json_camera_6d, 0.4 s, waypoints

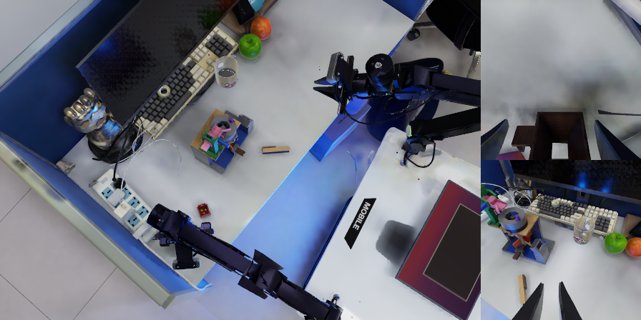R 211 -201 1145, -86 -6 50, 23 -93 28, 14. L -162 235 1294, 0 30 96, -100 8 -3, 81. Camera 1332, 0 -27 -96
{"right": {"position": [0.211, -0.201, 1.145], "rotation": [-0.452, -0.356, -0.818, 0.232, -0.932, 0.278], "gripper": 0.014}, "left": {"position": [-0.162, 0.235, 1.294], "rotation": [0.082, 0.952, -0.295, -0.997, 0.078, -0.026], "gripper": 0.081}}

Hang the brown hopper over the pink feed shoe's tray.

{"right": {"position": [0.211, -0.201, 1.145], "rotation": [-0.453, -0.356, -0.817, 0.232, -0.932, 0.278], "gripper": 0.014}, "left": {"position": [-0.163, 0.236, 1.297], "rotation": [0.073, 0.952, -0.298, -0.997, 0.070, -0.021], "gripper": 0.048}}
